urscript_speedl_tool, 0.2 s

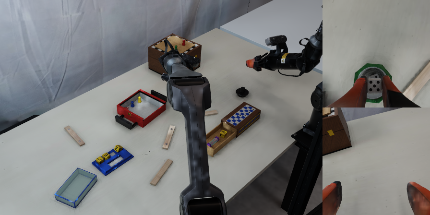R 359 764 1215, -56 45 69, 82 20 53, 71. L 92 801 1068, 28 87 42, 83 0 -55, 15. Camera 870, 0 63 78, 100 0 0

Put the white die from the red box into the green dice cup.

speedl(in_tool([0.000, 0.000, 0.000, 0.00, 0.00, 0.00]), a=5) # right
rq_move(73) # right
speedl(in_tool([-0.003, 0.001, 0.003, -0.01, -0.01, -0.03]), a=5) # left
rq_move(185) # left
